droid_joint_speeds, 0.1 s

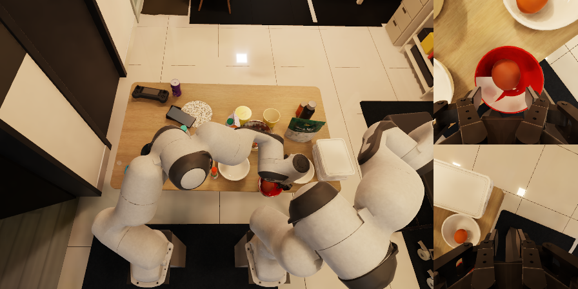R joints -37 -17 -20 -137 -6 121 -30, 242 -635 364, 1 -1 -100, -93 -37 0, 26. L joints -29 39 -38 -109 44 132 -99, 283 -297 132, 13 7 -99, -64 -76 -14, 58. Camera -97 -11 1257, 45 -2 -89, 0 -100 2

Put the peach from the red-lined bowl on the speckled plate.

[0.00, 0.00, 0.00, 0.00, 0.00, 0.00, 0.00, 0.69, -0.03, 0.07, 0.07, 0.01, 0.04, 0.05, -0.01, 0.31]
